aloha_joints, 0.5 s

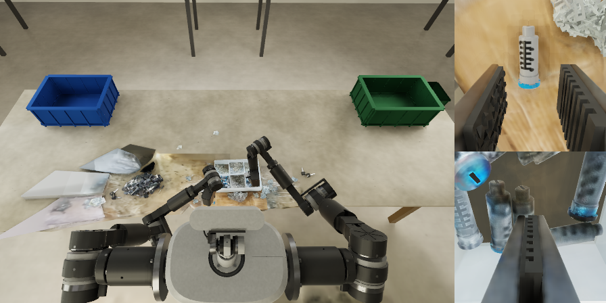R joints -48 90 53 -72 16 112 -57, 523 -165 38, 0 -17 -99, 100 1 0, 0. L joints -110 -105 150 -96 -12 117 -138, 409 72 50, -1 0 -100, 95 -31 -1, 25. Camera -146 1 1275, 57 -1 -82, 0 -100 1
[-1.914, -1.827, 2.624, -1.668, -0.208, 2.051, -2.412, 0.32, -0.845, 1.574, 0.922, -1.263, 0.286, 1.953, -0.990, 0.00]

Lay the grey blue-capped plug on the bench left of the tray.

[-1.914, -1.814, 2.640, -1.659, -0.209, 2.035, -2.416, 0.30, -0.861, 1.567, 0.915, -1.266, 0.283, 1.939, -0.993, 0.00]
